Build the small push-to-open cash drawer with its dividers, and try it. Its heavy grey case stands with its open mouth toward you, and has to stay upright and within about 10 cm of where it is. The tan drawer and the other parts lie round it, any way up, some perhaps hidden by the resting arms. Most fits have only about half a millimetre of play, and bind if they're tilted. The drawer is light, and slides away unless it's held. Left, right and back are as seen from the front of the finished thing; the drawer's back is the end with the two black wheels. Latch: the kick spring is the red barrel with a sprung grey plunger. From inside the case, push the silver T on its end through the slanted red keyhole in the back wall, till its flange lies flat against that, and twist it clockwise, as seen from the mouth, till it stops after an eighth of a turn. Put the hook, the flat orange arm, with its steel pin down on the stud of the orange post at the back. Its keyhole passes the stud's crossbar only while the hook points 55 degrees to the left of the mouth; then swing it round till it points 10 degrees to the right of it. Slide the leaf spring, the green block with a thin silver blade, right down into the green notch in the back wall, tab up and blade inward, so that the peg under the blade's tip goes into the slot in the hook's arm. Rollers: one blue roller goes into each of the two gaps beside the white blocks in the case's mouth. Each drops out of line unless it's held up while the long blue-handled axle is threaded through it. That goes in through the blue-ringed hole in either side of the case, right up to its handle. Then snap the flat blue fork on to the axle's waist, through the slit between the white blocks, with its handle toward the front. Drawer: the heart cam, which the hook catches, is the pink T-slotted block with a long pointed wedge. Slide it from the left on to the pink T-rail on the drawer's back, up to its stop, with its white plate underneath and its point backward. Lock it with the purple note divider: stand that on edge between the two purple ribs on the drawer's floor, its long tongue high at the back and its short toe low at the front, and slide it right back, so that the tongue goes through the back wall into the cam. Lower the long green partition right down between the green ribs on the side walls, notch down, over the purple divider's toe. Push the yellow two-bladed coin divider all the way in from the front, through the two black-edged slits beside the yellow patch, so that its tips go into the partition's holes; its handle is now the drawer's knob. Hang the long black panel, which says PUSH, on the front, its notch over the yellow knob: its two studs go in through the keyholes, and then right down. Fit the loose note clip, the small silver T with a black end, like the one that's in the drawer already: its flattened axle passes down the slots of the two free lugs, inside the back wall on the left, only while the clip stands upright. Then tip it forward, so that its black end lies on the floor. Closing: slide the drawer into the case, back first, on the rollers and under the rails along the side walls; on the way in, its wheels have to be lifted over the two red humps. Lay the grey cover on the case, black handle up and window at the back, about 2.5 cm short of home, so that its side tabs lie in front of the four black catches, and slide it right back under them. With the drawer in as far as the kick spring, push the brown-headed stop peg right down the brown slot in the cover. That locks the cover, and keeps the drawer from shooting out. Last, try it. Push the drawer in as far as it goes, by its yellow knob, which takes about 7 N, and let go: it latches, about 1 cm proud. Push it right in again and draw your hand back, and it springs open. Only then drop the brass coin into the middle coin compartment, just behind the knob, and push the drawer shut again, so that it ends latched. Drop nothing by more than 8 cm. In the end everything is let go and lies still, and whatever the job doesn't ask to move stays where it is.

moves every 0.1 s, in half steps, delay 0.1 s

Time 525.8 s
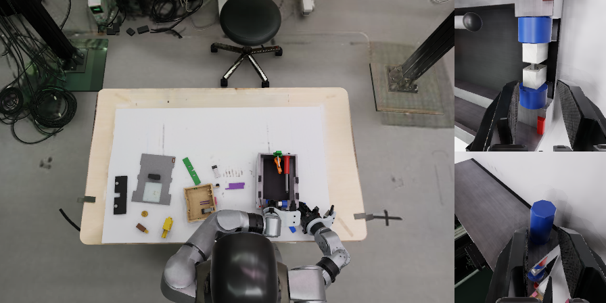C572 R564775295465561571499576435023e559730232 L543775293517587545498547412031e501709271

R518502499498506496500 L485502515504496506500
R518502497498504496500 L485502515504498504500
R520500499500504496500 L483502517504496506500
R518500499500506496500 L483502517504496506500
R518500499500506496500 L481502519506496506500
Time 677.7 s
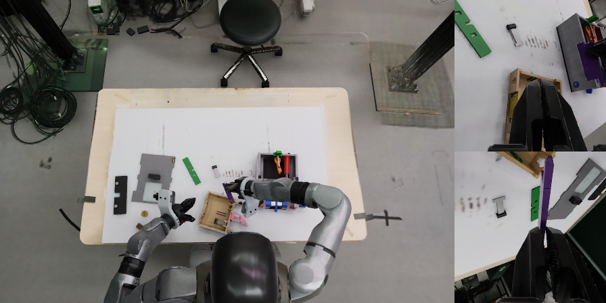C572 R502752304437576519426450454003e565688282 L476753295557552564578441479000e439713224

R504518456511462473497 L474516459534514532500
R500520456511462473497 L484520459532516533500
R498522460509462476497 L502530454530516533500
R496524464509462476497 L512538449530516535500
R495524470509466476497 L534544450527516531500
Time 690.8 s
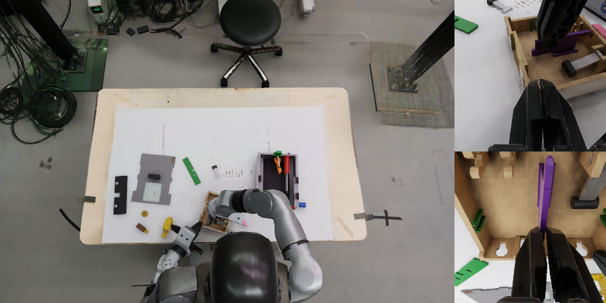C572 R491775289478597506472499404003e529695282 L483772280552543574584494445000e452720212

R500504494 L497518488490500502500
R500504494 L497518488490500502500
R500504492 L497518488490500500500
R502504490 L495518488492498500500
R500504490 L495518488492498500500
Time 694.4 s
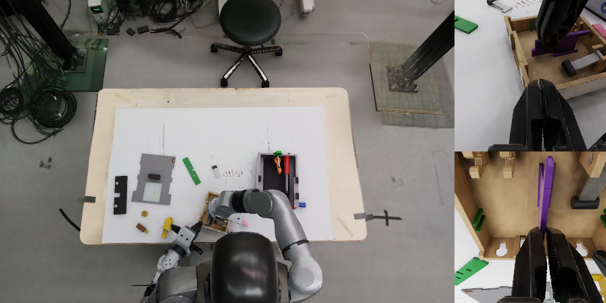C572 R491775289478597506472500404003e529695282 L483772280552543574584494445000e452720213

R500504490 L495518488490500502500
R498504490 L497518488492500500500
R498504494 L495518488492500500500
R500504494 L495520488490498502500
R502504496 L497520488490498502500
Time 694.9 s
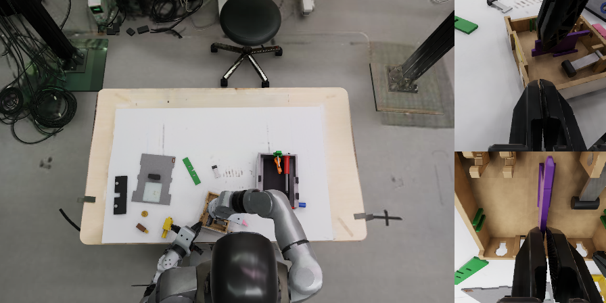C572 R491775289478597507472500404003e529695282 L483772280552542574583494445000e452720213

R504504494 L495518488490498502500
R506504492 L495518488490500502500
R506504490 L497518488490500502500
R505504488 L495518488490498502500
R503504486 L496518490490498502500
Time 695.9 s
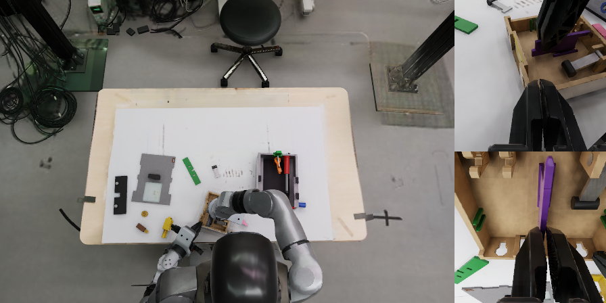C572 R491775289478597507472501404003e529695282 L483772280552543574583494445000e452720213

R504504492 L495518488490498502500
R502504490 L496518490490498502500
R502504492 L498518490490498502500
R502504492 L497518488490500502500
R502504492 L495518488490500502500
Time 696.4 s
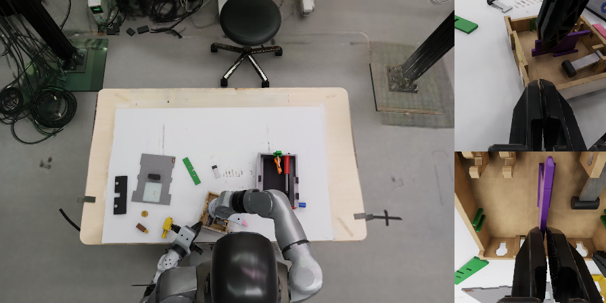C572 R491775289478597507472501404003e529695282 L483772280551543574584494445000e452720213

R502504494 L495518488492500500500
R502504492 L495518488492498500500
R502504494 L495520488490498502500
R502504492 L495520488490498502500
R502504492 L497518488490498502500
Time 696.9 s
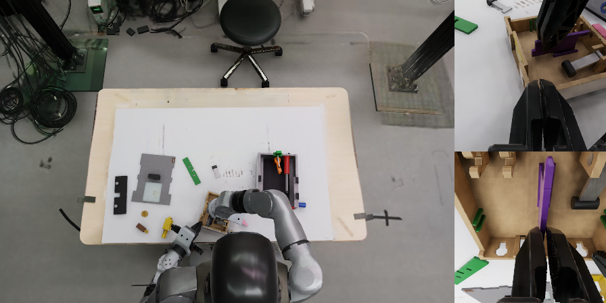C572 R491775289478597507472501404003e529695282 L483772280552543574583494445000e452720213

R502504492 L497518488490498502500
R502504492 L495518488490498502500
R502504492 L495518488490500500500
R502504492 L495518488492500500500
R502502494 L495518488490500502500
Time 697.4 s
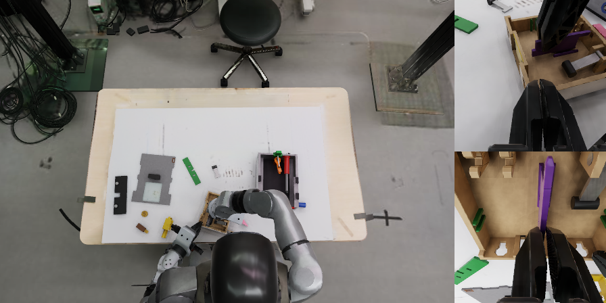C572 R491775289478597507472501404003e529695282 L483772280551543574584494445000e452720213

R500500496498498502497 L495520488490500502500
R500498496 L495518488490498502500
R498496496 L495518488492498502500
R498496496 L495518488490498502500
R498496500 L495520488490498502500
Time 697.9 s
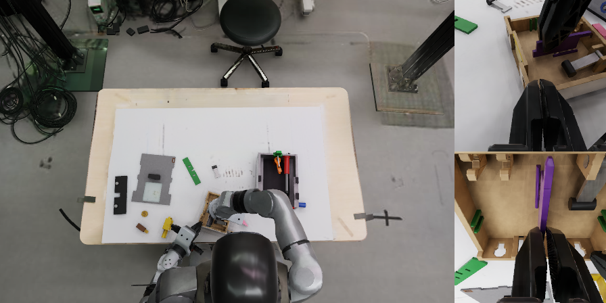C572 R491775289477597506472500404003e529695282 L483772280552543574583494445000e452720213

R498496500 L495518488490498502500
R498496500 L495518488492498502500
R498496500 L495518488492498502500
R498496502 L495518488490498502500
R498496502 L495520488490500502500
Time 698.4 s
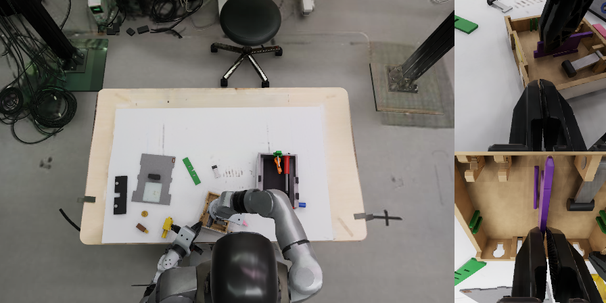C572 R491775289477597506473499404003e529695282 L483772280551543574584494445000e452720213

R498496502 L495518488490500502500
R498496502 L495518488490500502500
R498496502 L495518488490498502500
R498496500 L495518488492498502500
R498496500 L495518488492498502500
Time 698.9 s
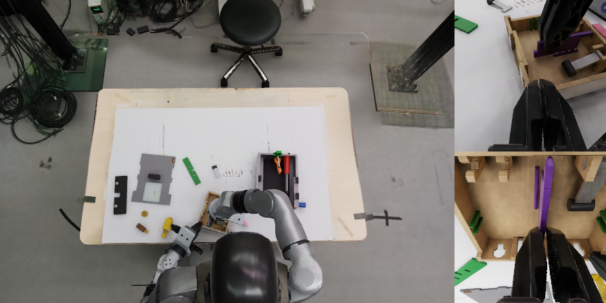C572 R491775289477597506472499404003e529695283 L483772280551543574584494445000e452720213

R496496502 L495520488490500500500
R496496502 L495520488490500502500
R496496502 L495520488490500502500
R496496500 L495518488490498502500
R496496500 L495518488490498502500
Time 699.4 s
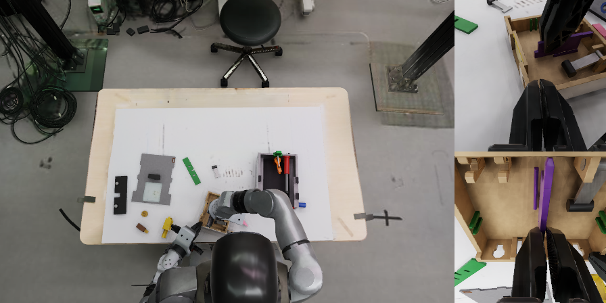C572 R491775289477597506473499404003e529695283 L483772280552543574583494445000e452720213

R496496502 L496518490490498502500
R496494502 L497518488492500502500
R496494504 L497518488492500502500
R496494504 L495518488492500502500
R496496504 L495520488490498502500
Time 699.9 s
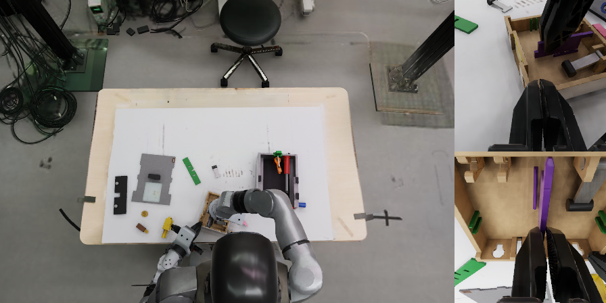C572 R491775288477597505473499404003e529695283 L483772280552543574584494445000e452720213

R496496504 L495520488490498502500
R496496504 L495520488490498502500
R496496500 L495518488490500502500
R496496500 L495518488490500502500
R496496500 L497518488490498500500
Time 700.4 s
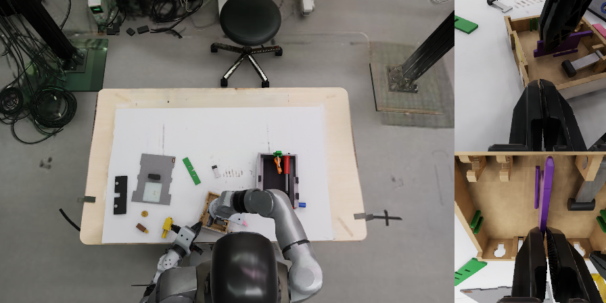C572 R491775289477597506472499404003e529695283 L483772280552543574584494445000e452720213

R496496502 L496518490490498500500
R496496500 L495518488490498502500
L495518488490500502500
L495518488492500502500
L495518488492500502500
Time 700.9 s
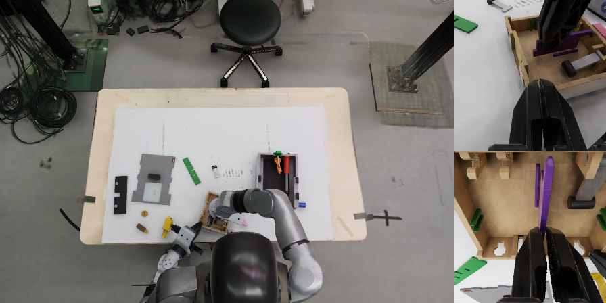C572 R491775289477597506473499404003e529694283 L483772280552543574584494445000e452720213

R498498500 L495520488490498502500
L495520488490498502500
L496518490490498502500
L498518490490498502500
L497518488490498500500
L495518488492500500500
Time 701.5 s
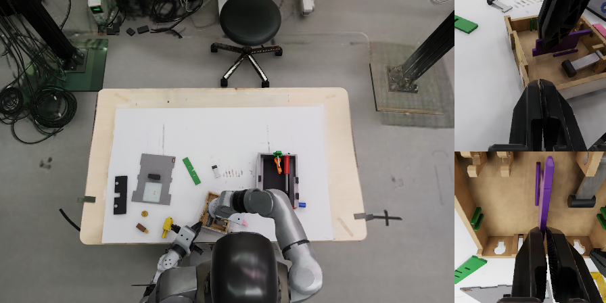C572 R491774289477597506473499404003e529694283 L483772280551543574584494445000e452720213

L495518488492500500500
L495520488490498502500
L495520488490498502500
L497518488490498502500
L497518488490498502500
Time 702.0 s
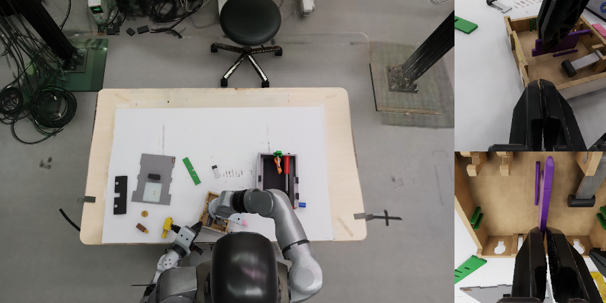C572 R491774289477597506473499404003e529694283 L483772280552543574583494445000e452720213

L497518488490498502500
L495518488490498502500
L495518488490500502500
L495518488492500500500
R500502500 L495518488492500500500
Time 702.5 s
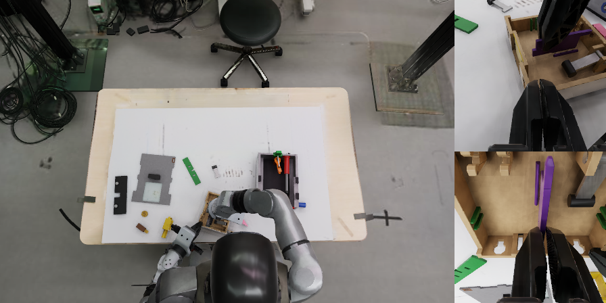C572 R491774289477597506473499404003e529694283 L483772280551543574584494445000e452720213

R502506500 L495520488490498502500
R502508500 L495520488490498502500
R504512500 L497518488490498502500
R504510500 L497518488490498502500
R504506500 L498518490490498502500
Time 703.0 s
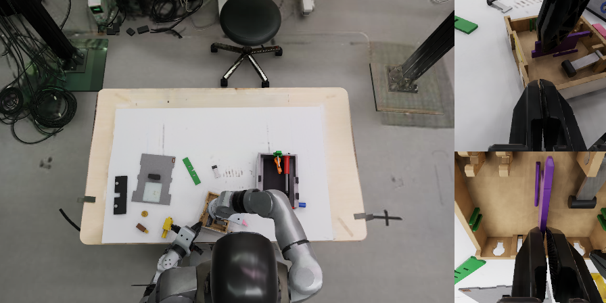C572 R490775289477597506473499404003e529695282 L483772280552543574584494445000e452720213

R504504500 L495518488490500500500
R504504500 L495518488490500500500
R504504498 L495518488492500502500
R504504498 L495520488490498502500
R504504498 L495520488490498502500
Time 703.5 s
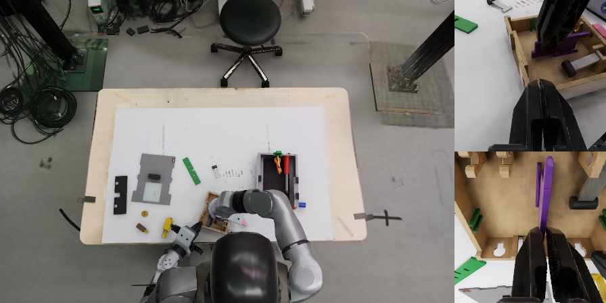C572 R490775289477597506473499404003e529695282 L483772280552543574584494445000e452720213

R504504500 L495518488490498502500
R504504500 L496518490492500502500
R504504500 L497518488492500502500
R504504498 L495518488490498502500
R502504498 L495520488490498502500
R502504500 L495518488490498502500
R504504500 L495518488492500502500
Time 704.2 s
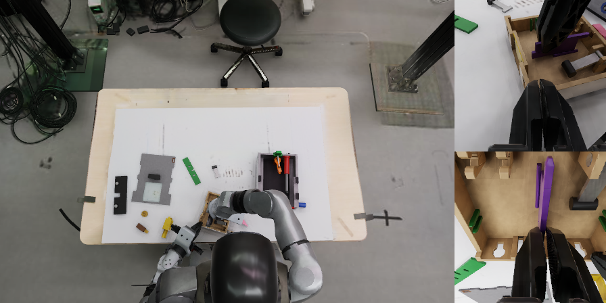C572 R490775289477597506473499404003e529695282 L483772279551543574584494446000e452720213

R502502500 L495518488490500502500
R504504498 L495520488490500502500
R504504496 L496520490490498502500
R504504498 L496518490492498502500
R502504498 L496518490492498502500
R502502500 L498518490492500502500
R504502500 L497520488490500502500
R504502500 L497520488490500502500
R504502500 L496518490490500502500
R506502500 L496518490490498502500
R506502500 L496518490490498502500
R506502500 L496518490492498502500
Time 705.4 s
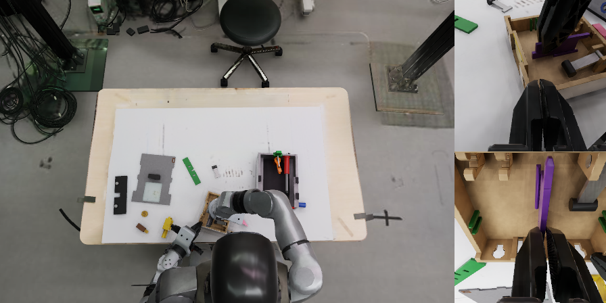C572 R491776289477597506473499404003e529695282 L483772279552543574584494445000e452720213

R502502498 L497518488492500502500
L497518488492500502500
R500502498 L495520488490500502500
R500502500 L495520488490500502500
L495520488490498502500
L495518488490498502500
R502502500 L495518488490500502500
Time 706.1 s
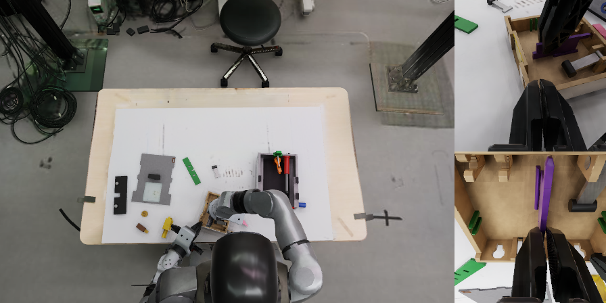C572 R491776289477597506473499404003e529695282 L483772279552543574584494446000e452720213

R504504500 L498518490490500502500
R504502500 L496518490492500502500
R502502500 L495518488492500502500
L496518490492498502500
L495520488490498502500
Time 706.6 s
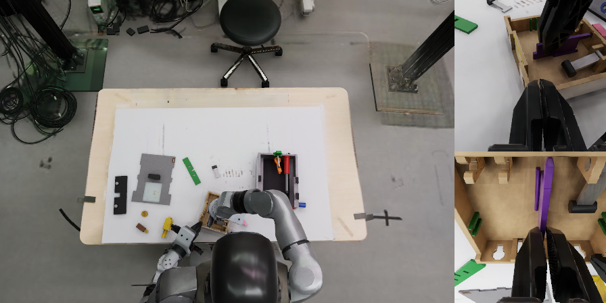C572 R491776289477597506473499404003e529695282 L483772279552543574583494445000e452720213

L495520488490498502500
L496518490490498502500
L496518490490498502500
L495518488490498502500
L495518488492500502500
L495518488492500502500
L495520488490500502500
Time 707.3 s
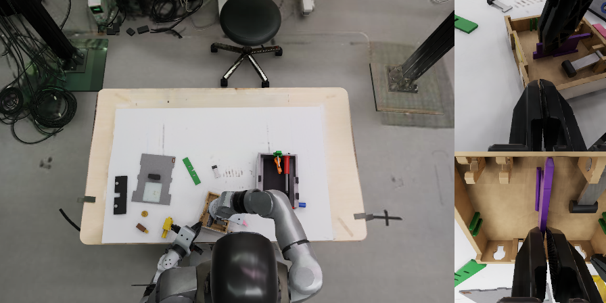C572 R491776289477597506473499404003e529695282 L483772280552543574584494445000e452720213

L495520488490498502500
L495518488490498502500
R508500498 L496518490492498502500
R514500495 L496518490492500502500
R518500493 L495518488490500502500
R518500493 L495520488490500502500
R512500495 L496518490490498502500
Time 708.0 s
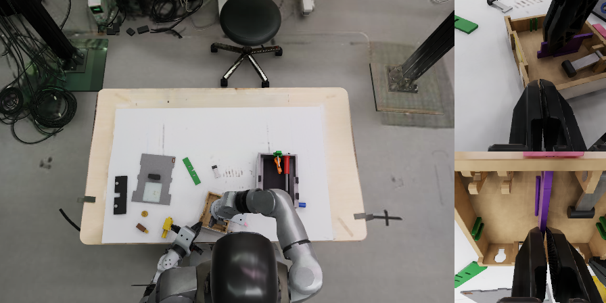C572 R493776288476597506473499404003e531695283 L483772279552543574584494445000e452720213

R514498495 L496518490490498502500
R516498495 L496518490492498502500
R514498495 L497518488492500502500
R508500498 L495518488492498502500
R504500498 L495520488490500502500
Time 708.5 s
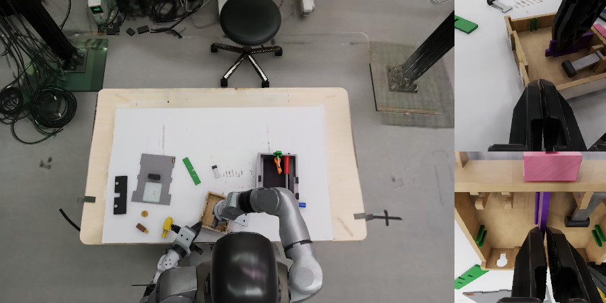C572 R495776288476597506473499404003e533694284 L483772280552543574584494445000e452720213

L495520488490500502500
L495520488490500502500
L495518488490498502500
L496518490490498502500
L496518490492498502500
L496518490492500502500
L496516490492500502500
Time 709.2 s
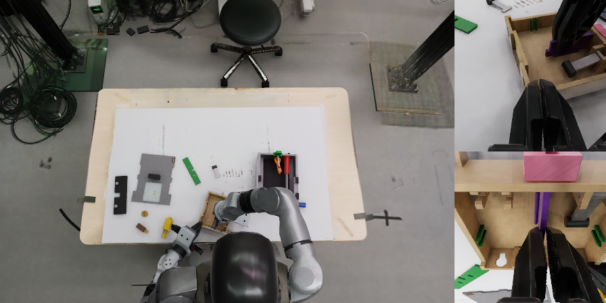C572 R495776288476597506473499404003e533694284 L483772280552543574584494445000e452720213

L498516490492500502500
L496516490492498502500
L496518490492498502500
L496518490492498502500
L496516490492498502500
L496516490492500502500
L496516490492500502500
R500498500500500500514 L496518490490498502500
R500498502500500500513 L496516490492498502500
R498498502500500500509 L496516490492498502500
R492496504 L496518490492498502500
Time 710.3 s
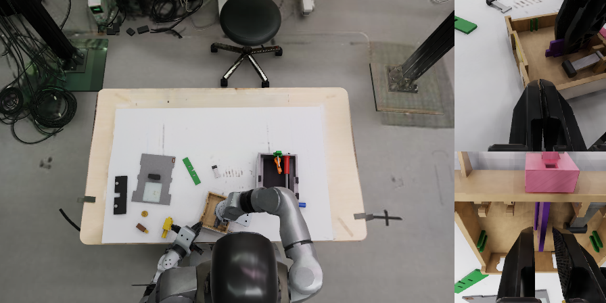C572 R497776287478598505473499404015e533694284 L483772279552543574583494445000e452720213

R492496504 L496518490492498502500
R490496504 L496516490492498502500
R490496504 L496516490492498502500
R490496504 L496516490492498502500
R490496504 L496518490490498502500
R490496504 L496518490490498502500
R490496504 L496516490492498502500
R490496504 L496516490492498502500
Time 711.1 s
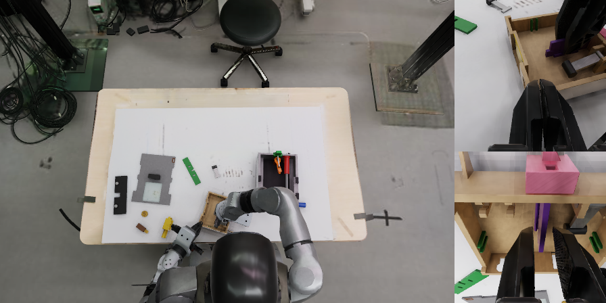C572 R497776287479598505473499404015e533694284 L483772280552543574583494445000e452720213

R492498502 L496518490492498502500
R496498500 L496518490492498502500
R496498500 L494516490492498502500
R496498498 L496516490492500502500
L496516490492500502500
L496516490492498502500
L496516490492498502500
L496516490492498502500
L496518490492498502500
L496518490492498502500
L496516490492498502500
L496516490492500502500
L496516490492500502500
R504484498 L496502494494500500500
R508468498 L498486500498500500500
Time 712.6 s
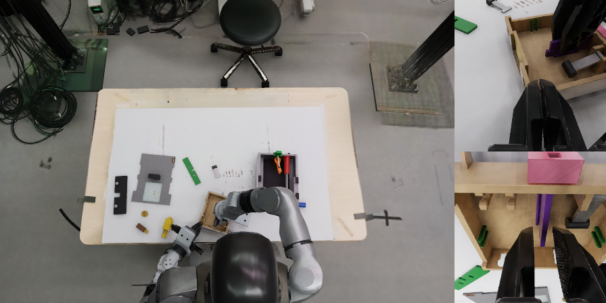C572 R496775288477597506473499404015e534693284 L483772279552543574583494445000e452719212

R511450487494502504500 L494468492
R513444479490504506500 L487454489504498500500
R509462478490504504500 L492456498508498498500
R503484484494502502500 L496470510510498496500
R500498492 L499482512508498496500
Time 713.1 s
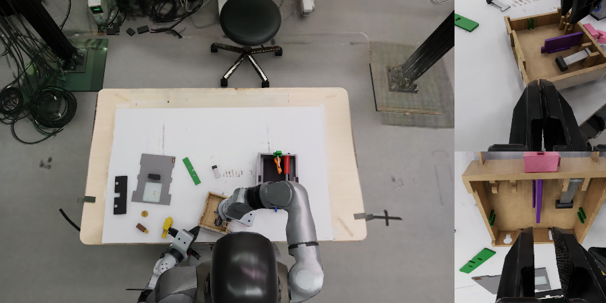C572 R498766286475597504471496404015e538687286 L481768276552546572583494445000e449715209

L498488510506498498500
L498492508
L498492508
L498492508
L498490508
L500490508
L500490508
L500490508
L498492506
L500492506
L498492506
L498494506
L500494506
L500494506
L500494506
L500494506
L500494506
L500494506
L500494504
L500494504
L500496502
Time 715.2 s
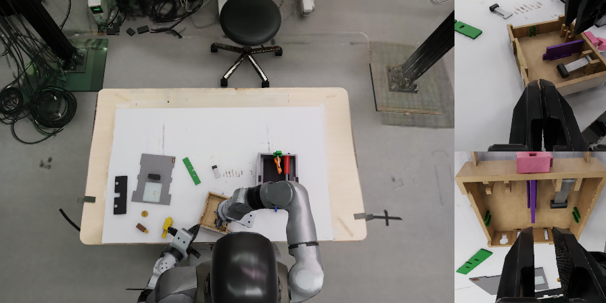C572 R498766285474597503471495404015e539687287 L481767277552544574583494445000e449715210

hold
hold
R501492486490506508500 L470492501500508508539
R503484474483512515500 L442484503501516514539
R501484470481512517500 L438482503501516516529
R494480458477510521500 L437484513501518518510
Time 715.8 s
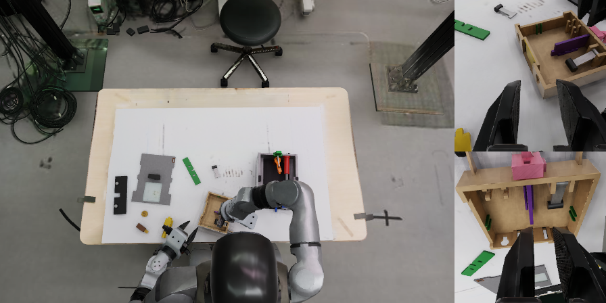C572 R499764283469595498466487407015e544687287 L474764277554546570579500439037e444712212

R494476454473514523500 L429488517501524526500
R496470452469518527500 L429490523501530530500
R492468450467518528500 L437490527504530532500
R488464457467518528500 L447494525502530532500
R486460465469520527500 L451496524504530534500
